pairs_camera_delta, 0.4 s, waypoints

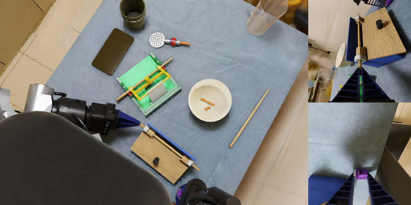R 81 285 854, -15 10 98, -42 89 -15, 27. L -52 64 821, 93 20 29, -35 58 73, 6. Camera 904, 0 -17 -99

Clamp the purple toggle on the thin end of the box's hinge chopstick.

R: position x=+1 y=-5 z=-27 rotation rx=+0.9 ry=+0.4 rz=+0.0 grip=-27 | L: position x=+0 y=+0 z=+0 grip=-6
